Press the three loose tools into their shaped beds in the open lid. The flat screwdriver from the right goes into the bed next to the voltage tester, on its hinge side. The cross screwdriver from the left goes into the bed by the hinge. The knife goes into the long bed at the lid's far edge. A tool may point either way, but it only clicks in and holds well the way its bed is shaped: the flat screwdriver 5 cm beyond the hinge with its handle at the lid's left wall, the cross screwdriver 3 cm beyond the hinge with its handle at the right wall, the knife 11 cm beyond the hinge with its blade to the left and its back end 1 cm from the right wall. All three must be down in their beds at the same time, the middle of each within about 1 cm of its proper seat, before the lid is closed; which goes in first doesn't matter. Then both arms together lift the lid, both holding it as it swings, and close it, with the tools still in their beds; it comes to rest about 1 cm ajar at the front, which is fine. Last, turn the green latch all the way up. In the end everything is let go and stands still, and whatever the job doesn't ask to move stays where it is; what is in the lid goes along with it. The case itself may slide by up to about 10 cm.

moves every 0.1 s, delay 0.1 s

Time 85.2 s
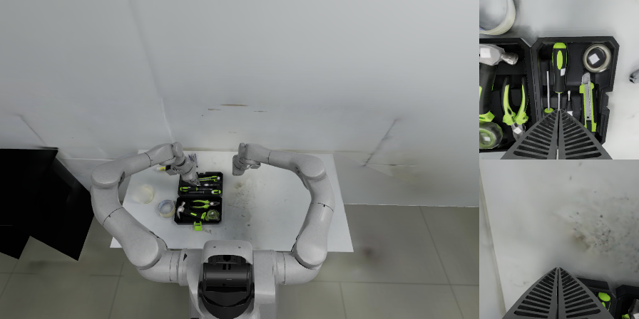C555 R491816447479595525501526403000e568711374 L439815433522597510500490599000e392682362

R481525497 L425499529511499501500
R483526497 L425501528511499501500
R488524498 L446520521508499500500
R491522499 L467539513504499500500
R495517499 L488541503
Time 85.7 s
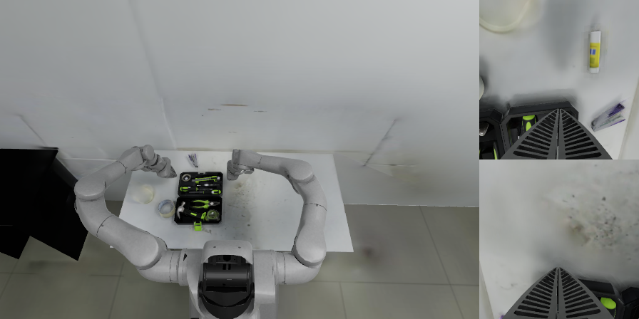C555 R485827447478595524500525403000e562718374 L410821446521595525498475597000e383687355

R496513499 L500532499
R498507500 L504517499
R499503500 L502507499
L501501501
L501500502
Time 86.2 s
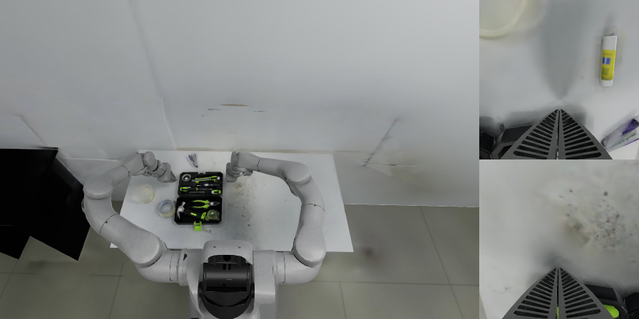C555 R484830446478595524500525403000e560721374 L409828445521595524499475597000e385692358

hold
hold
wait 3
R495502500 L504503500
R490504499 L509506500
R486504499 L514507500
